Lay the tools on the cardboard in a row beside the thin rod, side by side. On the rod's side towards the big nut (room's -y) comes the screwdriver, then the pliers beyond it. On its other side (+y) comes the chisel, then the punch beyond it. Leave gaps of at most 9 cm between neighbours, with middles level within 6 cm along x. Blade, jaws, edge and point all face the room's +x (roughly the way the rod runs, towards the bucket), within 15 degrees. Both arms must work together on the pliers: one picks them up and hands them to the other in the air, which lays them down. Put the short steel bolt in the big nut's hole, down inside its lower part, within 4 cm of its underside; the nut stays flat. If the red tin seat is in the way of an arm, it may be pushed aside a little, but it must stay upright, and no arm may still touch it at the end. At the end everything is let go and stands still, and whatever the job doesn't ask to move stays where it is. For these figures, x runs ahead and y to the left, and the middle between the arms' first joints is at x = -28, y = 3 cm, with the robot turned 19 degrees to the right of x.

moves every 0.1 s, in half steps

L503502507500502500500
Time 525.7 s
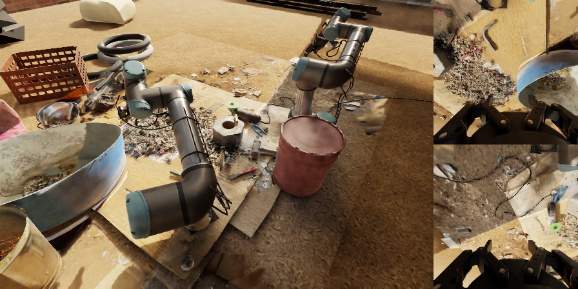C542 R655653638474588540417501445088 L409659472472590535418497443087

L514504524497510499500
L531510554496524495500
L555516590492540492500
L581524627492558490500
L613532661488574488500
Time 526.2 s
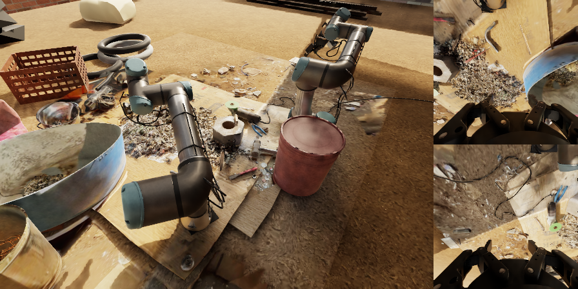C542 R655653638474588540417501445088 L415661481480591536411498455087

L647544690488590486500
L681554710488606481500
L650544667489584485500
L681552674493594483500
L713562678494604481500
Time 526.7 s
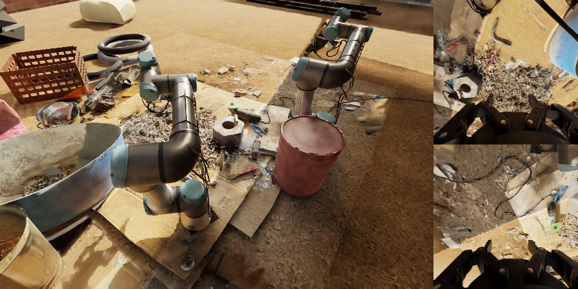C542 R655653638474588540417501445088 L438668509504594534400504501087

L676552641496584484500
L719566651496598480500
L667550608498572486500
L714566619500588480500
L763582622502604473500
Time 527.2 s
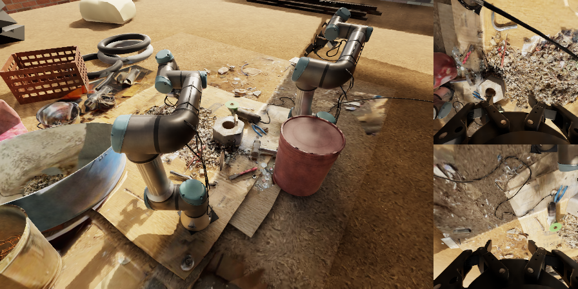C542 R655653638474588540417501445088 L467677529527593525412514545087

L723570598502588478500
L770586596504602472500
L703566565504574479500
L749584561506588472500
L691564542505566476500
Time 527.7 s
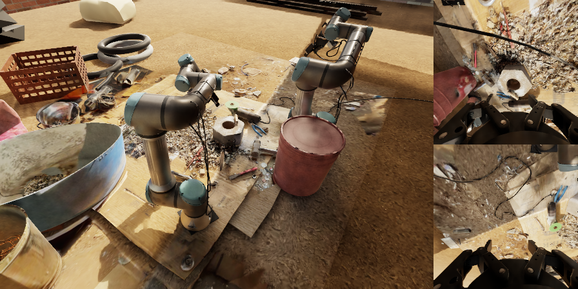C542 R655653638474588540417501445088 L502688543547588508444522580087

L744586535507582469500
L688566524505564476500
L739588513508578466500
L779608494509590459500
L732590490507574465500
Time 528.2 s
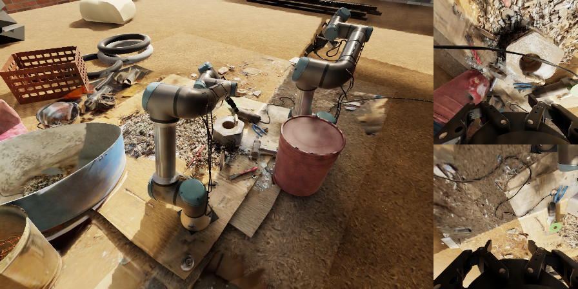C542 R655653638474588540417501445088 L536701546560580489483525595087

L761606471509582459500
L690578473507560469500
L716594456508566462500
L733606435508570456500
L689588443506556463500
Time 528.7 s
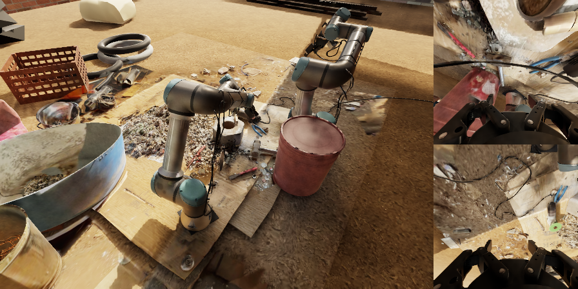C542 R655653638474588540417501445088 L570715541567568469523521595087

L701598427506560458500
L698600413506560456500
L698606402505560455500
L688604395505556455500
L664596399505548459500
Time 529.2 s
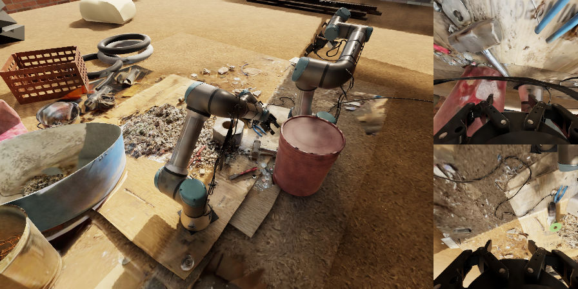C542 R655653638474588540417501445088 L599730528568554450554509583087

L631580413503538466500
L594558435503528475500
L560538457501518482500
L535522475500510489500
L518512486500506494500
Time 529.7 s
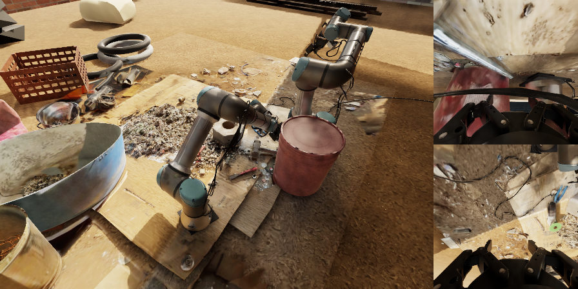C542 R655653638474588540417501445088 L613738519566546441566501575087

L508506494
L505502496
hold
hold
L507506491500500500460
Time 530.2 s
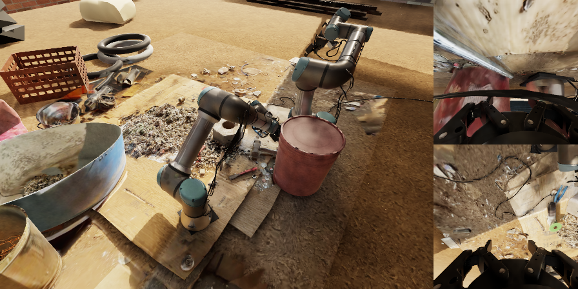C542 R655653638474588540417501445088 L614739518566545440567500574087

L510514483501500502460
L513520475501500502460
L515524468
L516526465500500500467
L518528464500500500482
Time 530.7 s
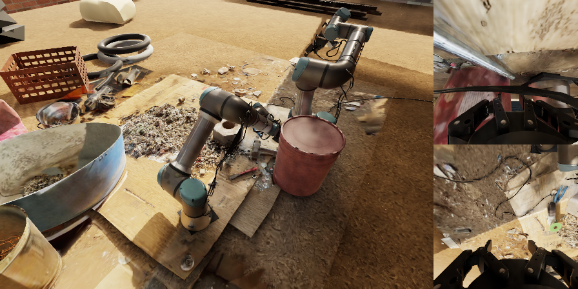C542 R655653638474588540417501445088 L616741515566545440567500574047

L516524470500500500491
L512516467500500500491
L511510463
L508506458
L509502455
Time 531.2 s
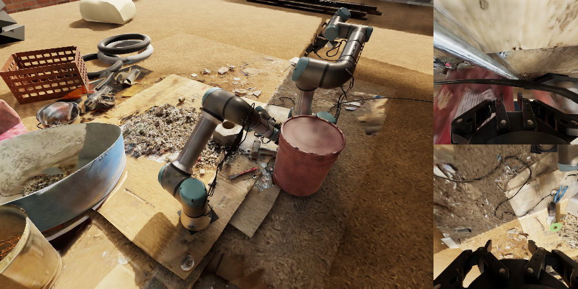C542 R655653638474588540417501445088 L618744509566545440567500574038

L509498453
L510496450
L509496453
L507496454
L508496451
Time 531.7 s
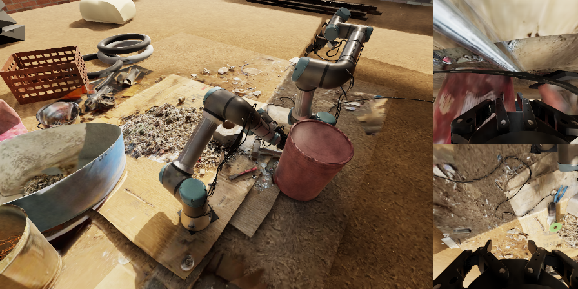C542 R655653638474588540417501445088 L619744503566545440567500574038

L508496451
L509496449
L509496449
L508496451
L509496453
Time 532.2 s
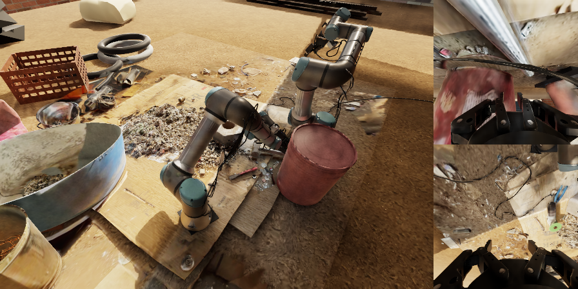C542 R655653638474588540417501445088 L621744495566545440567500574038

L506496463
L499488481
L493478499
L488470512
L484464520
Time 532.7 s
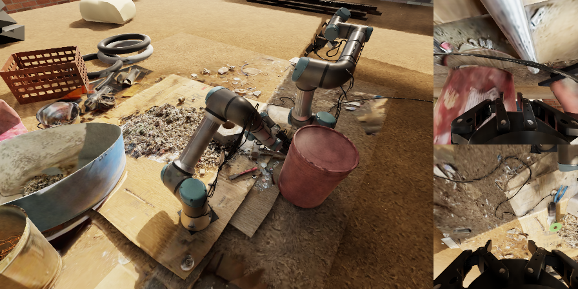C542 R655653638474588540417501445088 L621743492566545440567500574038

L481460527
L482458529
L481458532
L485464526
L489474520
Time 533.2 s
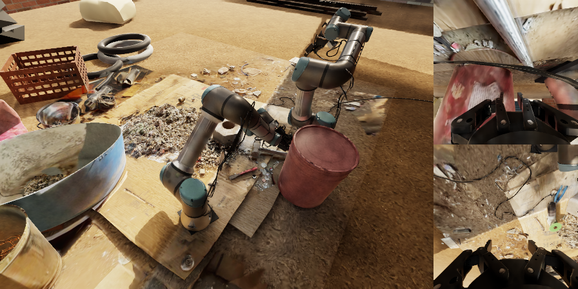C542 R655653638474588540417501445088 L618738496566545440567500574038

L492482512
L495488509
L496490506
L497492503
L499494503
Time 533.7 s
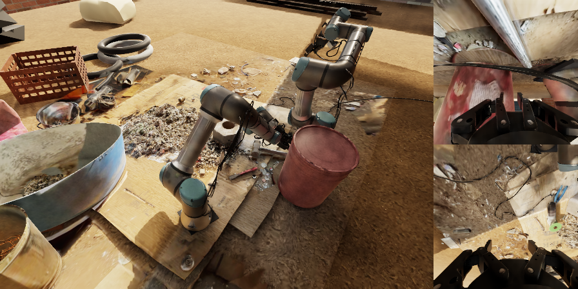C542 R655653638474588540417501445088 L618736497566545440567500574038

L499496503
hold
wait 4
L498502496499498503500
L494502490498496510500
L483504479498492520500
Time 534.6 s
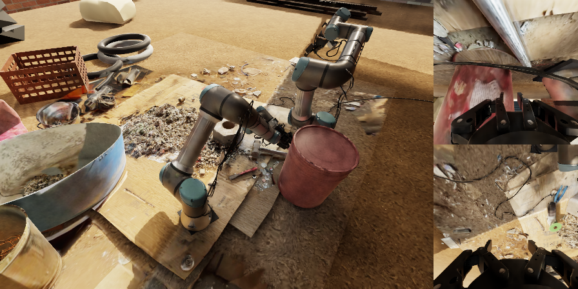C542 R655653638474588540417501445088 L617736498566546441567501575038

L469506467497488534500
L454508456496482547500
L435510447497476560500
L414512439497468571500
L392514434499462581500
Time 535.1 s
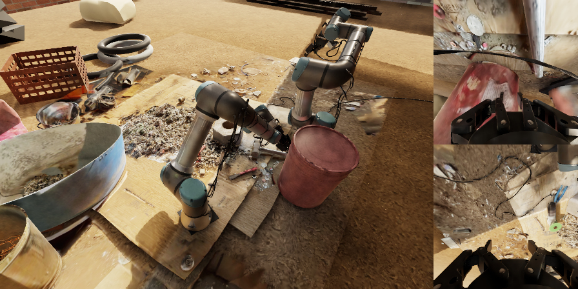C542 R655653638474588540417501445088 L610737491558561446556518581038

L372516432503454585500
L351518434507448588500
L333518437511442589500
L316518444517438586500
L307516453521434582500
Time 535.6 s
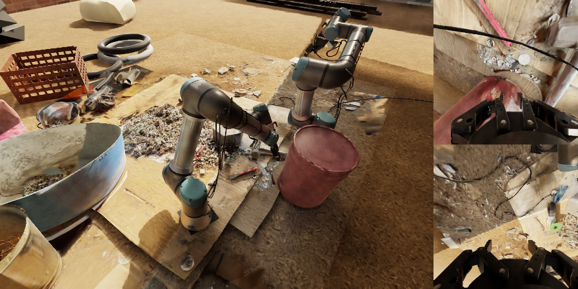C542 R655653638474588540417501445088 L588739482537585462520533592038

L300514462525434576500
L300512473529434570500
L306510481533436562500
L318508489535440553500
L335506495534446544500
